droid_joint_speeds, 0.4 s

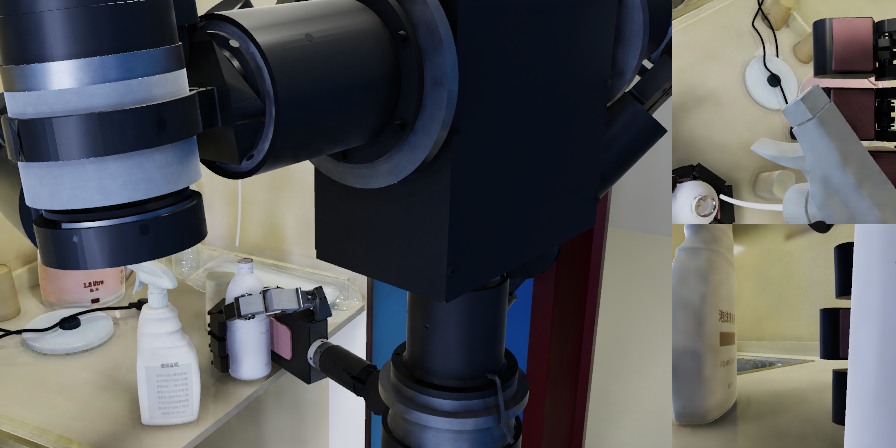R joints 123 -115 -122 8 53 -70 64, 531 -36 111, 61 26 75, 72 22 -66, 12, tips -22 94 157, -25 110 139, -35 128 114, -30 149 91. L joints 9 109 151 84 4 -71 139, 552 -106 405, 16 -80 -58, -96 -25 8, 13, tips -21 -99 156, -23 -127 145, -39 -130 108, -40 -146 81. Torso joints 29. Base. Camera -517 816 757, 64 -69 -34, -73 -68 0

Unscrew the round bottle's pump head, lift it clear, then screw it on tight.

[0.00, 0.00, -0.04, 0.00, 0.04, 0.01, 0.00, 0.91, 0.000, 0.000, 0.000, 0.000, 0.000, 0.000, 0.000, 0.000, 0.000, 0.000, 0.000, 0.000, 0.01, 0.03, 0.03, 0.07, 0.03, -0.08, -0.02, 0.91, 0.000, 0.000, 0.000, 0.000, 0.000, 0.000, 0.000, 0.000, 0.000, 0.000, 0.000, 0.000, 0.000, 0.000, 0.000, 0.000]
